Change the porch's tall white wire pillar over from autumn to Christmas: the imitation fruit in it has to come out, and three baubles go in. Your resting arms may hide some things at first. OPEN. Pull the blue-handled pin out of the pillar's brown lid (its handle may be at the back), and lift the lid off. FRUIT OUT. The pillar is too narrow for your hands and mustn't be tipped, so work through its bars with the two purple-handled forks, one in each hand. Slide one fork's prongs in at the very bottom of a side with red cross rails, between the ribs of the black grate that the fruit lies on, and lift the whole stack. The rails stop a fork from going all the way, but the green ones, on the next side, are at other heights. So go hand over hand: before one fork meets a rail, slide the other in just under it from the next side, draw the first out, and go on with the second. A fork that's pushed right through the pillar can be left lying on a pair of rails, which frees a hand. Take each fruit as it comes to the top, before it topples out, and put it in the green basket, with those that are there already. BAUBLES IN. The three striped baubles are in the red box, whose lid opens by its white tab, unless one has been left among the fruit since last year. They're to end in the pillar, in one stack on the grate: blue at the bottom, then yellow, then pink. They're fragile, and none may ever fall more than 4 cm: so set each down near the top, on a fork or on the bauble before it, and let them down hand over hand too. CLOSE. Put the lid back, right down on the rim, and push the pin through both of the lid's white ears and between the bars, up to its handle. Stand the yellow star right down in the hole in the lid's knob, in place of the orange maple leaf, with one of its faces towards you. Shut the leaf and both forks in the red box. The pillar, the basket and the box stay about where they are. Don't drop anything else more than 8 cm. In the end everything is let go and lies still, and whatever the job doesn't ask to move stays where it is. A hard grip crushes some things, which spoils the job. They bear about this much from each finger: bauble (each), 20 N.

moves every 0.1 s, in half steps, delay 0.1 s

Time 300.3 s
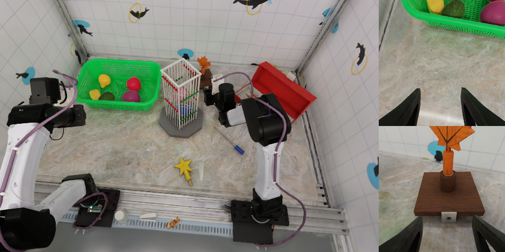C559 R529690415471532590595500531050 L407659354492581558599501512040

R504488507506504501500
R501496502
hold
hold
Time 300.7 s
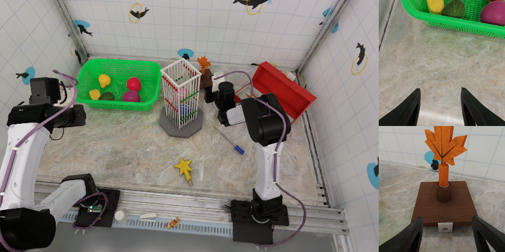C559 R529688417473528592596499528050 L407659354492581558599501512040

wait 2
R492516521496498498500
R484528543493496497500
R480536562492496498500
R479548560488496496500
